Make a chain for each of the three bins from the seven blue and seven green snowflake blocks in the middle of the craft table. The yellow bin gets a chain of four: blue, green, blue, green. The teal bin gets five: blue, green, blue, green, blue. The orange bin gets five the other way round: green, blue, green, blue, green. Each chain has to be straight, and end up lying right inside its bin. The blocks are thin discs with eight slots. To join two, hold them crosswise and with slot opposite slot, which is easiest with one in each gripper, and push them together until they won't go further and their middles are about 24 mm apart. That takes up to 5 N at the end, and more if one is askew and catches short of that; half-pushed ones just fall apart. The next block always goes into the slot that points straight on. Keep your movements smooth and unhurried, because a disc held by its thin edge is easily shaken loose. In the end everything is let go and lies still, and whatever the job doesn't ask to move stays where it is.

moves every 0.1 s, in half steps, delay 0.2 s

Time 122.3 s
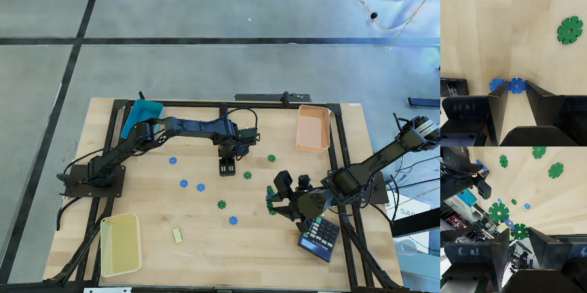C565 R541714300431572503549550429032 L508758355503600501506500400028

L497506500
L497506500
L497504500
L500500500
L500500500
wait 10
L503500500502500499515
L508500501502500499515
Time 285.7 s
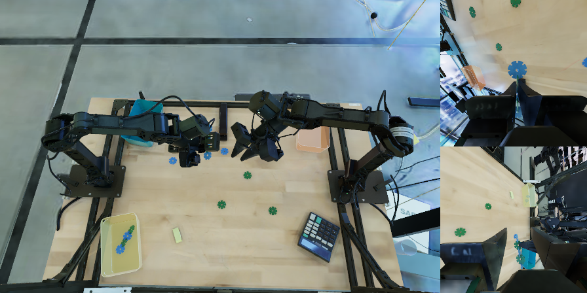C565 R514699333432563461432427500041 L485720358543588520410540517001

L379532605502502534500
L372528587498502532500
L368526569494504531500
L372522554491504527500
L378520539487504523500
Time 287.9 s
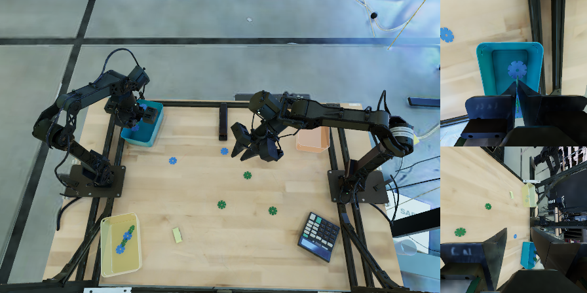C565 R514699333432563461432427500041 L418738387490599503403490524001

L502556503504498517500
L501544502503498510500
L500530503
L498518501
L500514500
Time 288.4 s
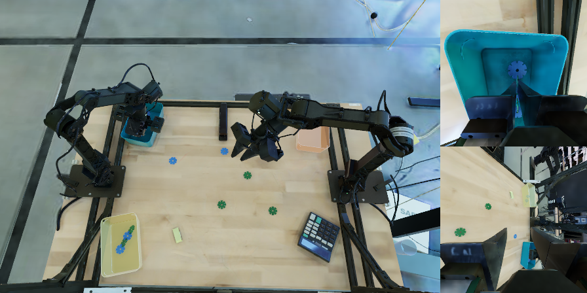C565 R514699333432563461432427500041 L418750387479598506405479523001

L501508502500500500514
L500504500500500500509
L500500500500500500520
L500500500500500500514
L500490500500500500509
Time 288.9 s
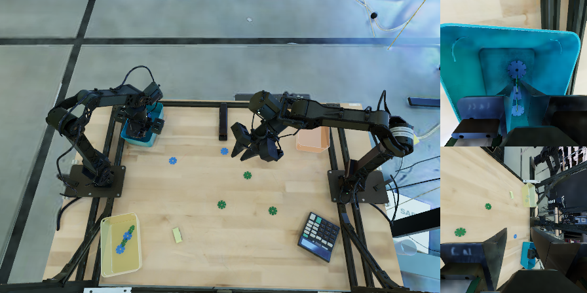C565 R514699333432563461432427500041 L418752387480598505405479523015

L501480502
L500448500498500488519
L499422498494502477519
L498410497492502471511
L498408497492502471500
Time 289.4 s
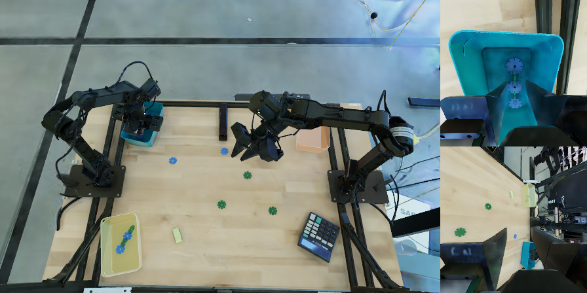C565 R514699333432563461432427500041 L418742387487599504404486523041

L522424495496500483500
L544442488
L534470491
L510490497
hold
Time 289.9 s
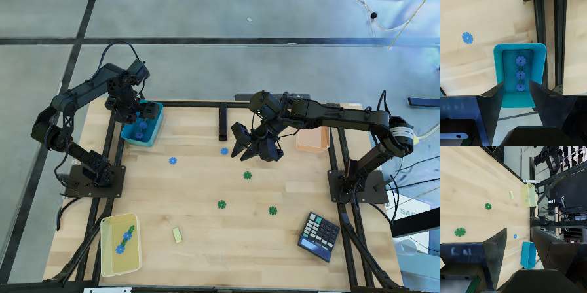C565 R514699333432563461432427500041 L424726386500600501403500523042

hold
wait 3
R500500500489510493500 L500500500500454500500
R500500500476522486500 L500500500499408498500
R500502500469528484500 L500500500500382497500
R500502500471528482500 L498498501500384497500
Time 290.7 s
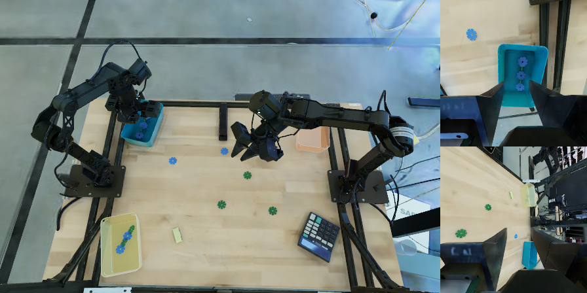C565 R514699333432563461429430510041 L424726386499600501400499494042

R500500500471528482500 L498500501498384497500
R498500501471528482500 L501500502499384496500
R500502503470528485500 L500500500499386498500
R498502501470526485500 L500500500498384497500
R500502500471526482500 L500500500498384497500
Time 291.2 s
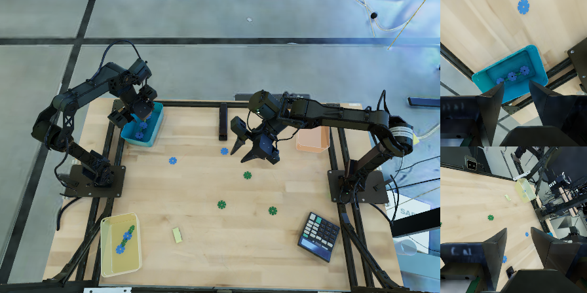C565 R514698333432563462427447544041 L424726386499600501453500412042

R502500499471528482500 L500500500499384498500
R500500500469528484500 L500500500499386498500
R500502500470528485500 L500500500499386498500
R500502500471528482500 L500498500500384497500
R500502500471526482500 L500498500499384496500
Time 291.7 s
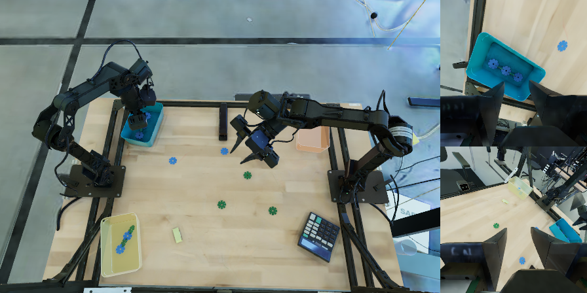C565 R513698333432563462435472571041 L424726386499600500549500413042

R501500502470526485500 L498500501498384497500
R500502500470528485500 L500500500498384497500
R500502500471528482500 L501500502499384498500
R500500500471528482500 L500500500499384498500
R500500500469526484500 L500500500500384497500
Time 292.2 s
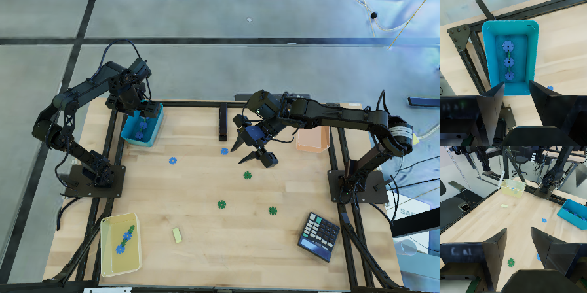C565 R513698333432563463453501588041 L423726386500600500600500496042

R500502500469528484500 L500500500499386496500
R501502502483516491500 L500500500499430498500
R501502502495506497500 L500500500499476498500
hold
hold
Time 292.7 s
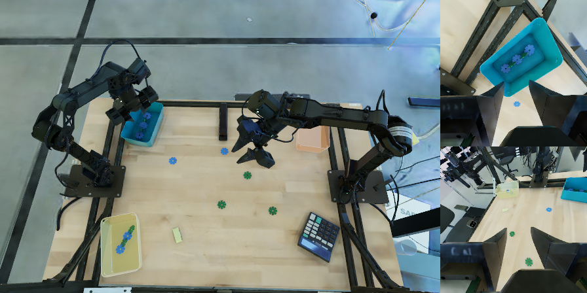C565 R513698334432563463470521593041 L423726386500600500578500562042

hold
hold
R496508498500500497500
R483524491503500488500
R468548482507498477500
R458574473512496467500
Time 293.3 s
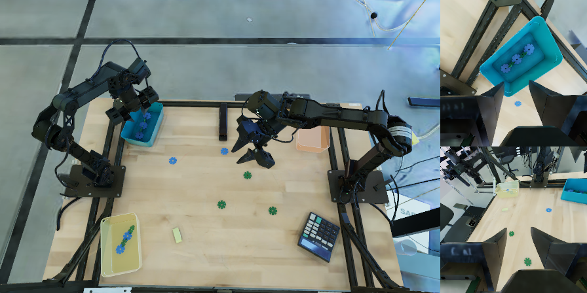C565 R512700333434565464470521593041 L423726386500600500579500562042

R454598462519494459500
R457614453524490453500
R466624445530488451500
R478628441534486453500
R491626441535484457500
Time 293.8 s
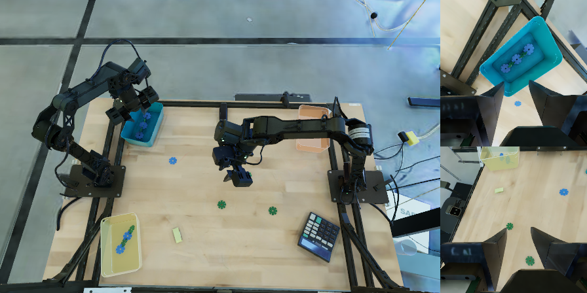C565 R501725323464590474470516594041 L423726386500600500579500562042

R500614446534482463500
R508598458531484468500
R509572467525486477500
R508544481514492486500
R502518493506496495500
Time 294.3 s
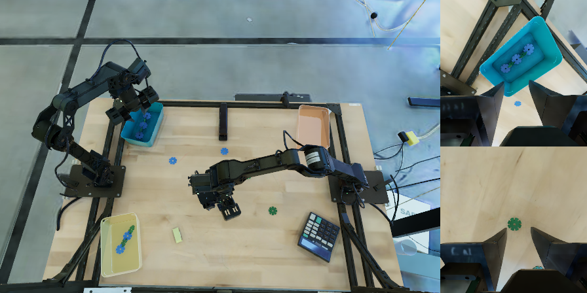C565 R502752310496600498459501591041 L423726386500600500579500562042

hold
hold
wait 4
L500470500
L500440500
L499454498
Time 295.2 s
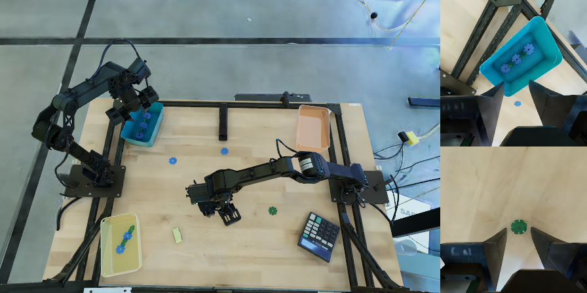C565 R502754309498600500457499590041 L424724387501600501579499562042

L500484497
L500500500
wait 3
L508500504500502500500
L530502512500508500500
L560506521498514501500
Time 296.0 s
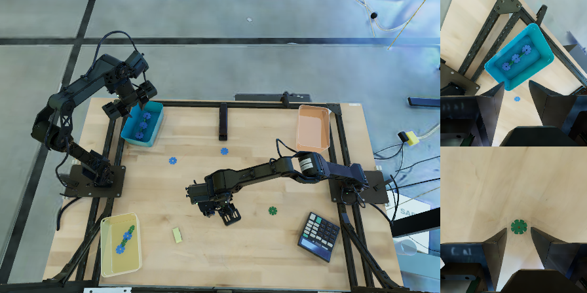C565 R502754309498600500457499590041 L424718387500600500579500562042

L590512526498518501500
L620522525500524500500
L645532515500528500500
L664546500500530500500
L673560479498530501500
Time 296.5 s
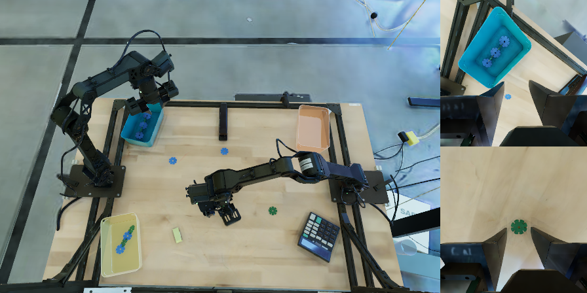C565 R502754309498600500457499590041 L449723392500600499589500546042

L674570455501532502500
L667578436501532502500
L648582420500528500500
L626580414498524501500
L599572419498520501500
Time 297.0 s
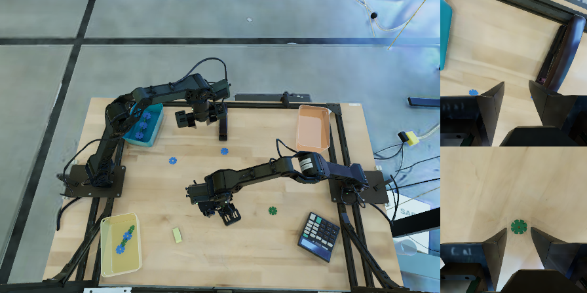C565 R502754309498600500457499590041 L490742379499600500598501521042

L572554433500516500500
L539534456500510500500
L515514483
hold
hold
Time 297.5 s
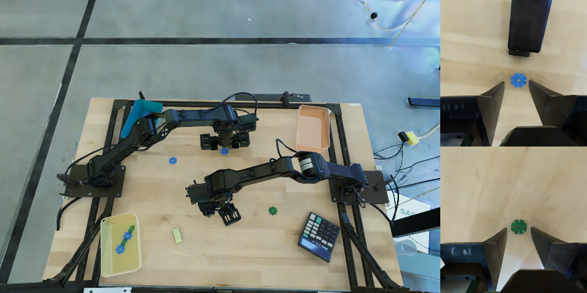C565 R502754309498600500457499590041 L505754365498600499600502509042

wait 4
R500504500 L501502502
R500508500 L500510500
R499510498 L500514500
R498510501 L500516500
R500510500 L503514500
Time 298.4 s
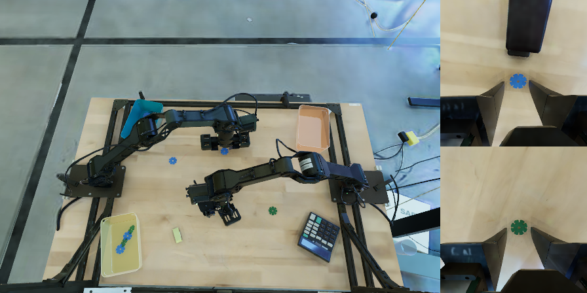C565 R502755309498600500457499590041 L506756366498600499600502509042

R500512500 L500516500
R500516500 L500516500
R500514500 L500516500
R500508500 L500512500
L497510500
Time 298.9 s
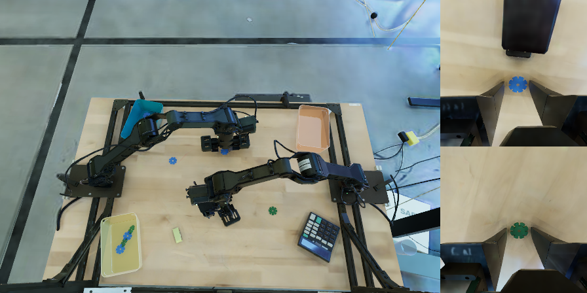C565 R502758309498600500457499590041 L506758366499600500600501509042

R501504502 L496510498
R501504502500500500490 L496508498500502503490
R500502500500500500490 L496506498500502503490
R502504499499500498493 L497506500500500503493
L496506498
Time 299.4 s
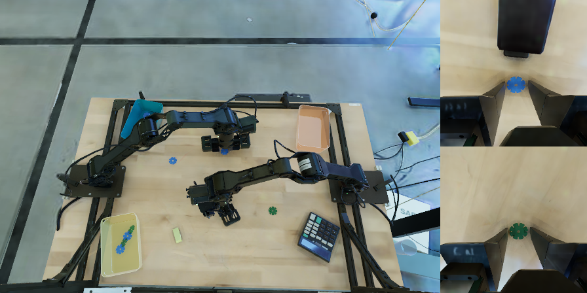C565 R502758309497600500457499590033 L507758366500600500600500509034

L494508499
R502502499 L494508499
R502500499502500499494 L494506499500500503494
R502502499502500499494 L494504499500500503494
R500500500500500500494 L496506498500500503495
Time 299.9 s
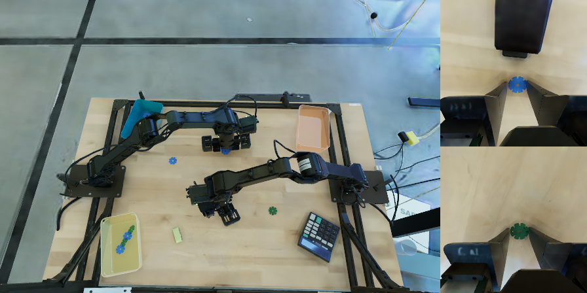C565 R502758309498600500457499590032 L507758366500600500600500509032

R502500499500500500505 L497506500
L497504500
L497506500498500501506
L497506500
L496506501
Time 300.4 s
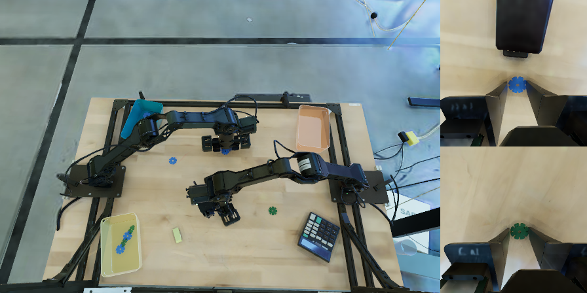C565 R502758309498600500457499590032 L507758366500600500600500509031

L494506499
R500500500 L500500500500500500500
L500500500
hold
hold
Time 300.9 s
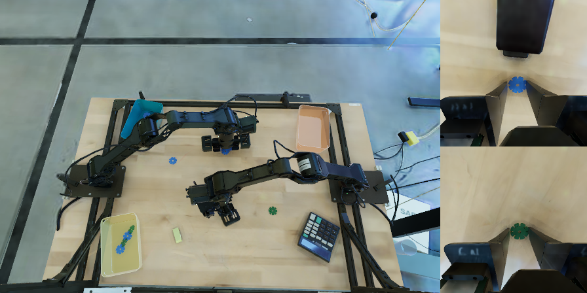C565 R502758309498600500457499590032 L507758366500600500600500509031

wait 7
R500492500
R500486500
R504482499502496512500
R507478499504492525500
R510476500506492526500
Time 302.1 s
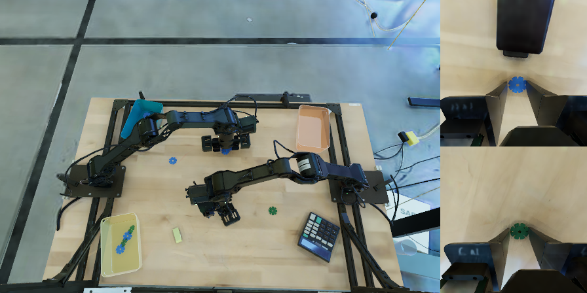C565 R503756309497600500457498590032 L507758366500600500600500509031

R514472502503492520500
R517472502504494517500
R510480500503496513500
R510480500502496512500
R514476502502496512500
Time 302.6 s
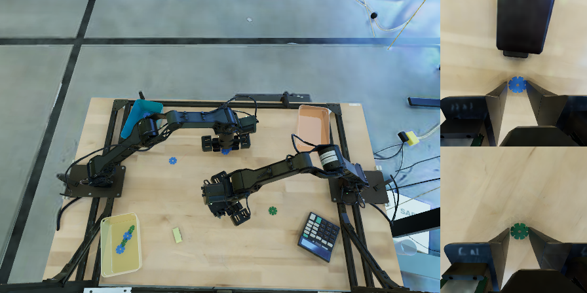C565 R506751309479598503452487587032 L507758366500600500600500509031

R516472500503496513500
R516472500503496513500
R511478501502496512500
R513480500502496512500 L500496500
R513478500503496513500 L500496500
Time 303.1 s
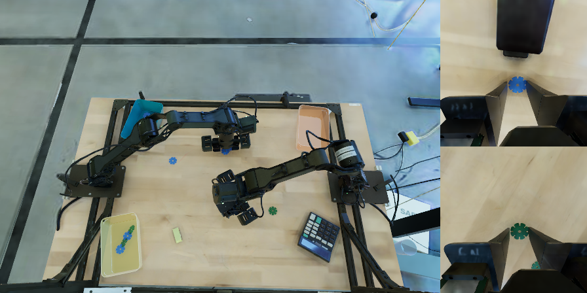C565 R510746309470595504451481585032 L507758366500600500600500509031

R516472500503496513500 L500492500
R516472500503496513500 L500490500
R513480500502496512500 L503490500
R513480500502496512500 L505488496502506493500
R516476500502496512500 L507486489504510489500
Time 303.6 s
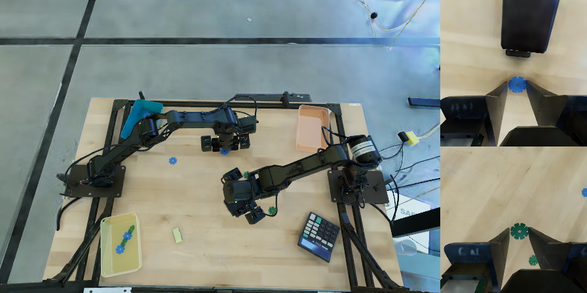C565 R513740309460592504450475583032 L506757366498600499600502509031

R516474500503496513500 L506488485506512488500
R514472499503494513500 L507486487506512488500
R511478501503496510500 L505488491505510491500
R520466499502494516500 L508474468506516485500
R533454499504492525500 L512460444508522478500
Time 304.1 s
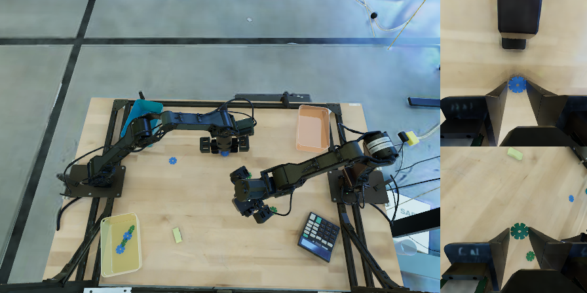C565 R517735309452587504449468580032 L507755362506600503600494499031

R526460500503494520500 L513466446508520481500
R516476500503496513500 L510480464506512488500
R510482500502496509500 L507488477504506492500
R510482500502496509500 L509486473504508492500
R510482500502498509500 L509486473504508492500
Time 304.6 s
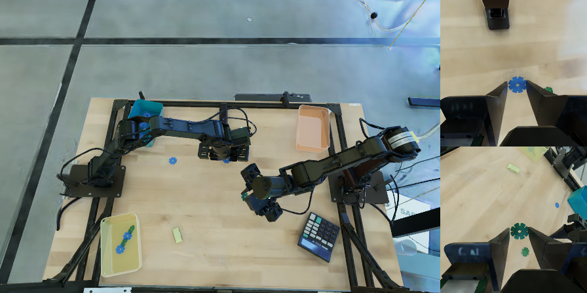C565 R523727309440580503450460577032 L509750352519598506597482486031

R510482500502498509500 L509488473504508492500
R510482500502498509500 L509486473503508490500
R506486501501498507500 L506490482502506493500
R506486501501498507500 L505486483502506496500
R507486499501498507500 L507482479502506493500
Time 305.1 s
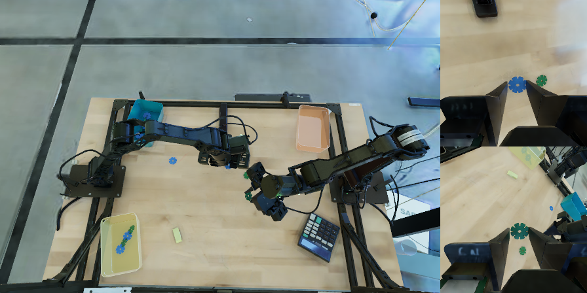C565 R525724309435576503451455575032 L510747345525597507595477479031

R510484500501498507500 L510480474504506492500
R510484500501498507500 L507480474504508492500
R510484500502496509500 L508480475504508492500
R510484500502496509500 L507480474503508490500
R510484500502498509500 L507478474501506492500
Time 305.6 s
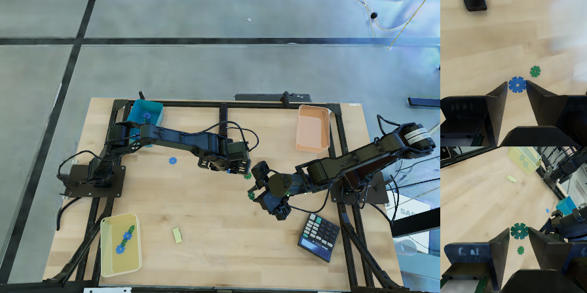C565 R527721309431572502452452574032 L511744340530595508592473473031

R507486499501498507500 L506482482502506493500
R504488499 L508482484502506493500
R504488499 L507482479502506493500
R506488498 L507480474502506493500
R506488498 L508480475504508492500
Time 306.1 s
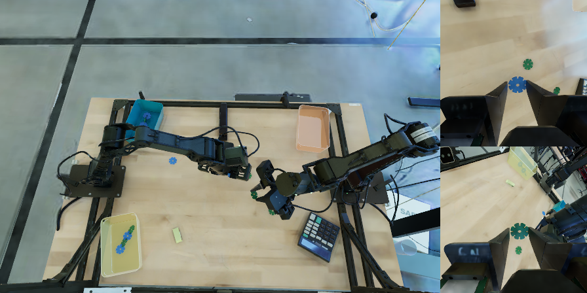C565 R529718309428569502453449572032 L513741335535593507589469468031

R506488501 L510480477504508492500
R506488501 L508480475504508492500
R506488498 L507480474504506492500
R504488499 L505484481502506493500
R500490500 L506482482502506493500
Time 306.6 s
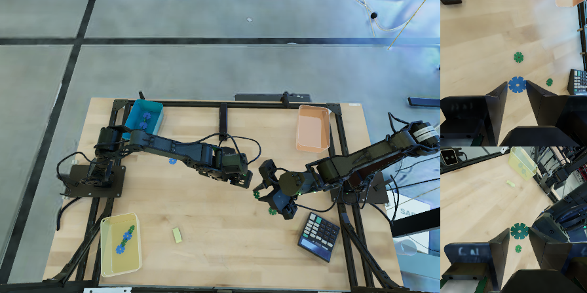C565 R531716308428569502453449572032 L514737328541591508585465461031

R497492500 L508480478502506493500
R497494500 L510478474502508493500
R497496500 L510480477502508493500
R497494500 L510478477504506492500
R497494500 L508478475503506490500
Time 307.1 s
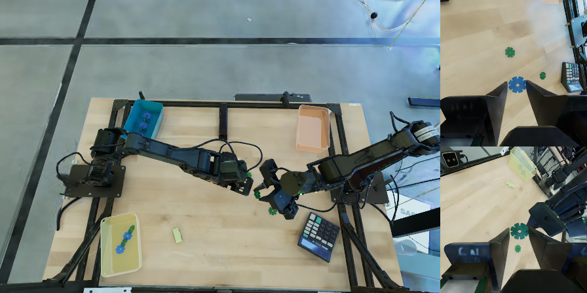C565 R531715308428569501453449572032 L516733323545589507581462455031

R497494500 L510478474503508490500
R497494500 L508482481502506493500
R498496497 L508482481503506495500
R499496496 L510480477502506493500
R500498497 L511478476501508492500
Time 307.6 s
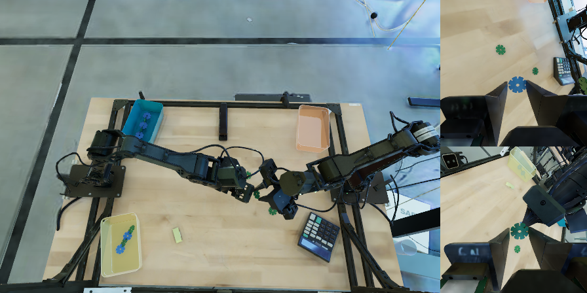C565 R530714308428569501453449572032 L518730317550586507576459450031

R499498498 L510480474502508493500
R500498497 L511478476504508492500
R499496496 L511476476503508490500
R500496497 L508480475504508492500
R499496498 L508482481502504493500
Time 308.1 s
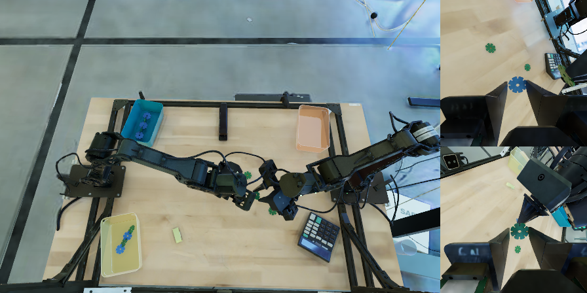C565 R530714307428569501453449572032 L520726311555583505570456444031

R499498498 L509480480502506493500
R499496498 L512480480501506492500
R499498498 L513478477503508490500
R499498498 L513478477504508492500
R500498497 L514478476504508492500
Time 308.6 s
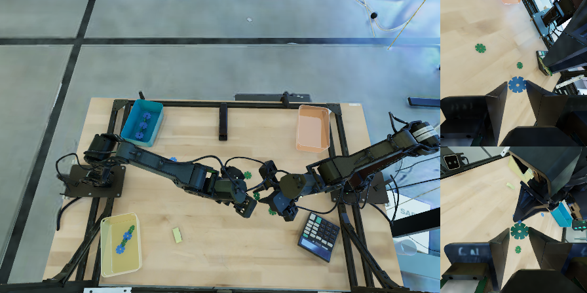C565 R530714307428569502453449572032 L522723306560580503564454439031

R499498496 L515478478502508493500
R499498496 L512480480502508493500
L507486487501504494500
L508488488502506493500
L513486487504508492500
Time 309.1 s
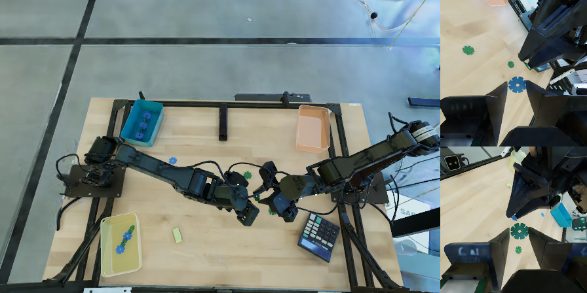C565 R530714306428569502453449572032 L525719301564577501558452434031

L516484488503508490500
L513486487502508493500
L511486488502508493500
L511486491502506493500
L509486493502504493500
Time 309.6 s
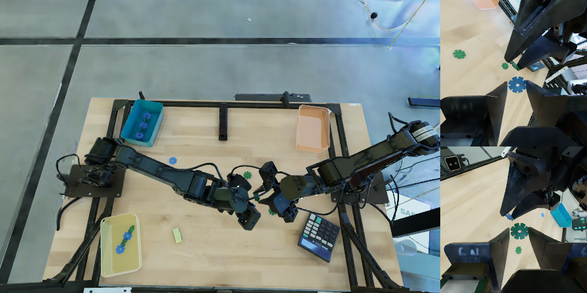C565 R530714306427569502453449572032 L528717298568573499551451429031

L508490491501504494500
L505492493
L507490497
L509490498
L509488498
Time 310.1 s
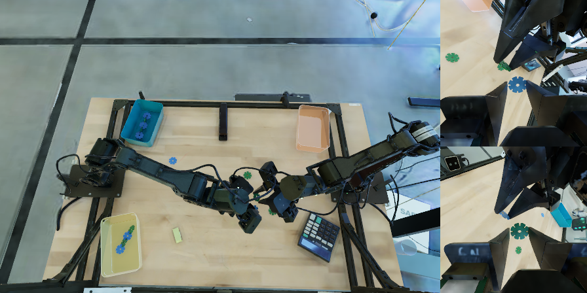C565 R530714306427569502453449572032 L529715296571571497547450427031

L507492499
L507490497
L509490498
L507490497
L506494501
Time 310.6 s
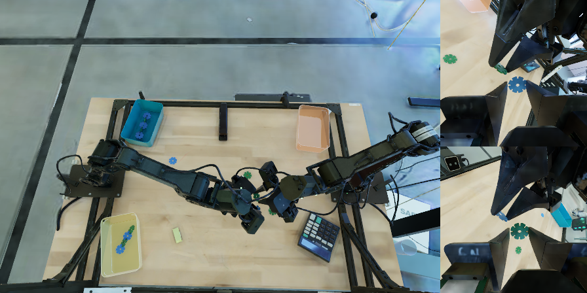C565 R530714306427569502453449572032 L531714296571571497547450427031

L502494503
L502492506
L502494506
L501496504
L501496504
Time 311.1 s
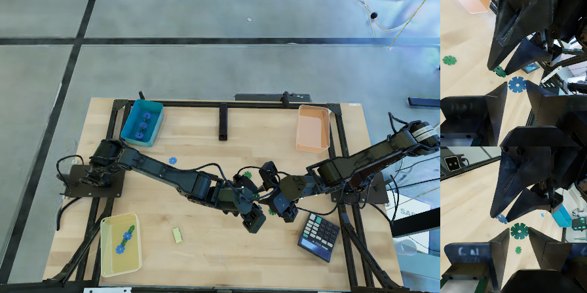C565 R530714306427569502453449572032 L532714297571571497547450427031

L501496504
L501494504
L501492504
L501494502
L502494499
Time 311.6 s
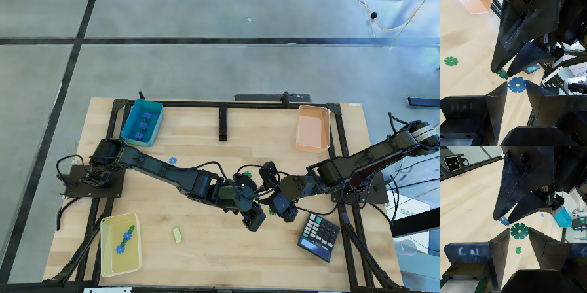C565 R530714306427569502453449572032 L532714298570571497547450427031

L500494500
L502492499
L502496499
hold
hold
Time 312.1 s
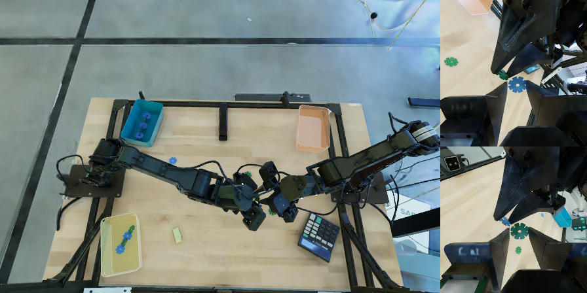C565 R530714306427569502453449572032 L532714298571570497547450428031

hold
L498502501
L495502504
L496500508
L499500508
L501500507
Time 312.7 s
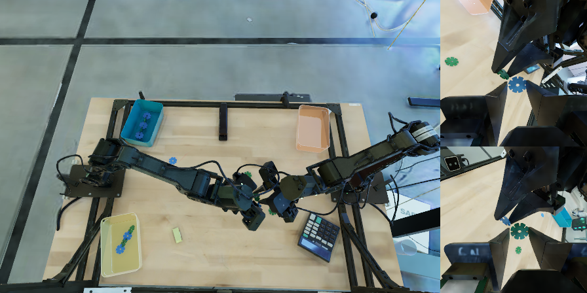C565 R530714306427569502453449572032 L531714298571571497547450427031

L501500504
L501498504
L501498504
L499500506
L500500510
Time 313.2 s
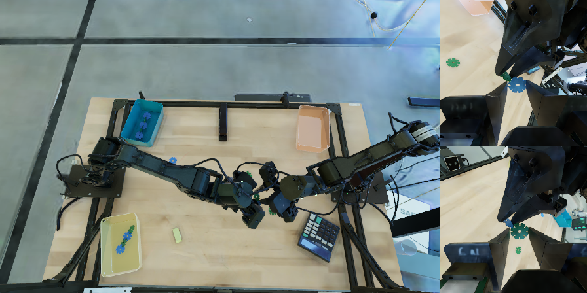C565 R530714306427569502453449572032 L531714299571571497547450427031

L502500512
L499498508
L500498510
L502498512
L502500512
